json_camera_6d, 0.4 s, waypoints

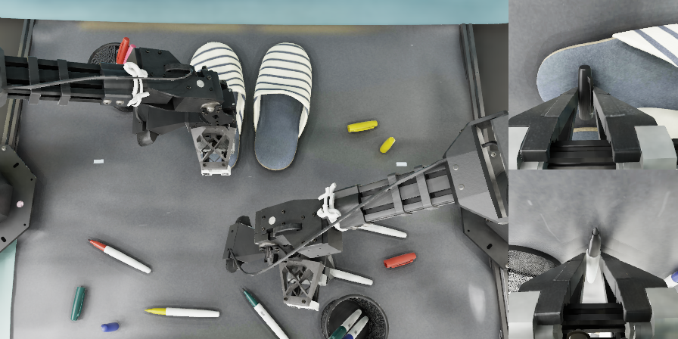R 122 169 753, 48 43 76, 20 -90 39, 11. L -61 -46 797, 0 28 96, -2 -96 28, 11. Camera 784, -1 -28 -96
{"right": {"position": [0.122, 0.169, 0.753], "rotation": [-0.853, 0.033, 0.520, 0.200, -0.900, 0.386], "gripper": 0.011}, "left": {"position": [-0.061, -0.046, 0.797], "rotation": [-1.000, 0.023, -0.006, -0.024, -0.961, 0.277], "gripper": 0.011}}

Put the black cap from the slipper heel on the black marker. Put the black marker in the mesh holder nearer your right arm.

{"right": {"position": [0.114, 0.156, 0.719], "rotation": [-0.912, 0.033, 0.408, 0.160, -0.889, 0.429], "gripper": 0.000}, "left": {"position": [-0.062, -0.053, 0.735], "rotation": [-0.910, -0.304, 0.281, 0.352, -0.926, 0.138], "gripper": 0.000}}
